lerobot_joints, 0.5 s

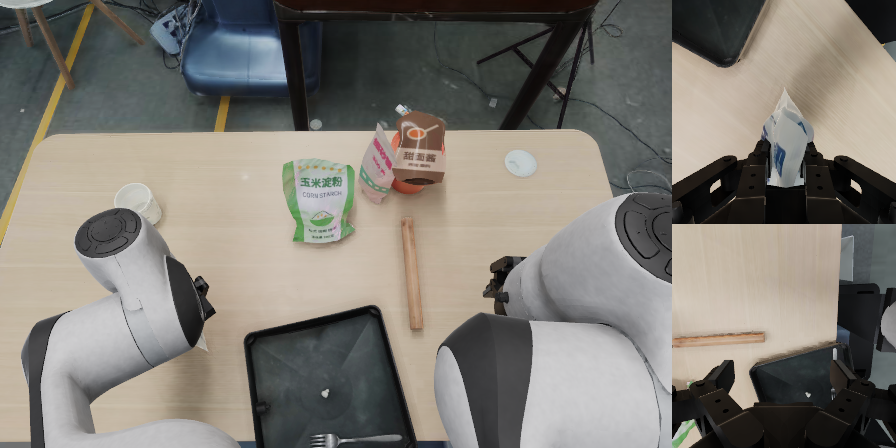R joints 1 -40 1 -153 0 113 44, 335 -245 320, 0 -1 -100, -100 -3 0, 85. L joints -112 44 101 -156 -50 124 121, 347 238 137, -11 8 -99, -72 69 13, 21. Camera 230 -49 882, 39 4 -92, 7 -100 -1
{"right_j1.pos": 0.6, "right_j2.pos": -39.9, "right_j3.pos": 0.5, "right_j4.pos": -152.6, "right_j5.pos": 0.1, "right_j6.pos": 112.7, "right_j7.pos": 44.1, "right_grip.pos": 100, "left_j1.pos": -112.5, "left_j2.pos": 44.4, "left_j3.pos": 101.0, "left_j4.pos": -155.9, "left_j5.pos": -50.0, "left_j6.pos": 124.0, "left_j7.pos": 121.0, "left_grip.pos": 25}

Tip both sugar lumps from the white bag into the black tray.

{"right_j1.pos": 0.6, "right_j2.pos": -39.9, "right_j3.pos": 0.5, "right_j4.pos": -152.6, "right_j5.pos": 0.1, "right_j6.pos": 112.7, "right_j7.pos": 44.1, "right_grip.pos": 100, "left_j1.pos": -109.8, "left_j2.pos": 44.5, "left_j3.pos": 96.5, "left_j4.pos": -156.7, "left_j5.pos": -52.5, "left_j6.pos": 129.3, "left_j7.pos": 122.6, "left_grip.pos": 24}
